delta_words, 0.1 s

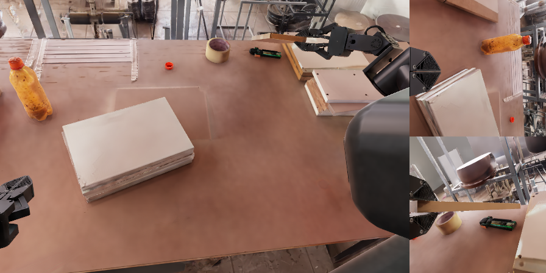R 369 537 815, -61 46 64, -2 80 -59, 16. L -285 537 260, -6 61 79, 100 0 8, 0. Camera 728, 9 80 60, 99 -11 0

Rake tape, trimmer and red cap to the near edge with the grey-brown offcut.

R left 1 down 24 near 11 tipnear 1 close 16 L right 0
